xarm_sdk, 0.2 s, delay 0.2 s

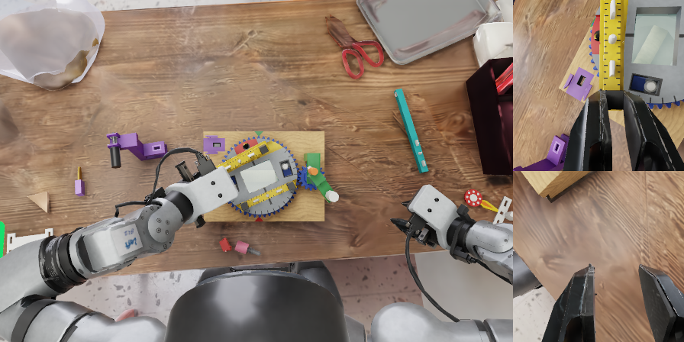R 175 -255 93, 40 44 -80, 76 -65 3, 31. L 250 72 145, 57 -44 -69, -81 -43 -39, 12. Camera 106 9 737, 24 -1 -97, -5 -100 0
right.set_servo_cartesian([175.1, -254.8, 93.2, 178.2, -36.9, 50.8])
right.set_gripper_position(327)
left.set_servo_cartesian([249.8, 72.3, 145.0, -150.3, -37.3, -81.1])
left.set_gripper_position(125)

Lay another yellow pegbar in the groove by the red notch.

right.set_servo_cartesian([175.0, -254.8, 93.1, 178.2, -36.8, 50.8])
right.set_gripper_position(337)
left.set_servo_cartesian([263.2, 55.9, 141.6, -147.3, -36.2, -87.1])
left.set_gripper_position(0)
